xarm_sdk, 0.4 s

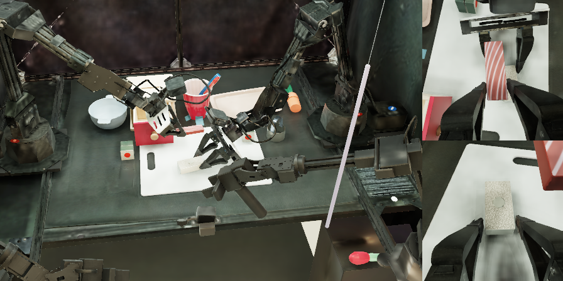R -108 -10 25, -20 83 -51, 97 24 1, 39. L -88 37 126, 14 -66 -74, -98 -19 -3, 23. Camera -1133 91 938, 77 -10 -63, -13 -99 0
right.set_servo_cartesian([-107.6, -10.3, 24.6, 179.4, -59.0, 104.2])
right.set_gripper_position(535)
left.set_servo_cartesian([-88.3, 37.3, 125.8, -178.1, -42.1, -80.6])
left.set_gripper_position(323)

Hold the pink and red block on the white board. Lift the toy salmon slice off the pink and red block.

right.set_servo_cartesian([-107.5, -17.2, 30.4, 178.7, -58.4, 104.9])
right.set_gripper_position(749)
left.set_servo_cartesian([-48.7, -7.1, 149.3, -179.4, -43.4, -76.4])
left.set_gripper_position(140)
